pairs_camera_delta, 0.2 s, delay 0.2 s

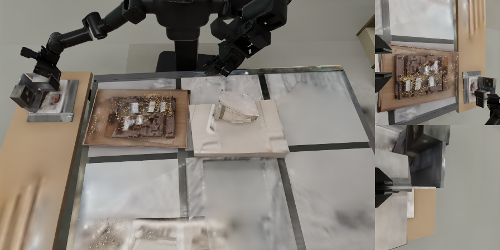R -964 -341 1391, -70 32 63, -2 -90 43, 3. L 77 -210 802, -65 32 69, 0 -91 41, 26. Camera 1256, 0 -42 -91

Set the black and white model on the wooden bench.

R: position x=-1 y=+2 z=+2 rotation rx=+0.0 ry=-0.2 rz=+0.1 grip=-3 | L: position x=+0 y=+0 z=+0 grip=+1
